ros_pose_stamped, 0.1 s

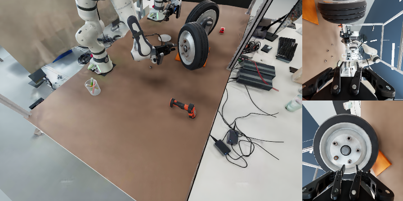R 521 -202 191, 65 76 -4, -23 14 -96, 42. L 283 76 262, 4 -100 0, 1 0 100, 46. Camera 853 -1130 863, -29 48 -83, 87 50 -2
right_pose: {position: {x: 0.5211, y: -0.2019, z: 0.1910}, orientation: {x: -0.636, y: 0.339, z: -0.151, w: 0.676}}
right_gripper: {position: 0.0420}
left_pose: {position: {x: 0.2834, y: 0.0758, z: 0.2622}, orientation: {x: 0.707, y: 0.014, z: 0.011, w: 0.707}}
left_gripper: {position: 0.0462}

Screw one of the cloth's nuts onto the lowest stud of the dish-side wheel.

right_pose: {position: {x: 0.4914, y: -0.2326, z: 0.1952}, orientation: {x: -0.701, y: 0.305, z: -0.116, w: 0.634}}
left_pose: {position: {x: 0.2835, y: 0.0759, z: 0.2624}, orientation: {x: 0.706, y: 0.014, z: 0.010, w: 0.708}}
left_gripper: {position: 0.0463}
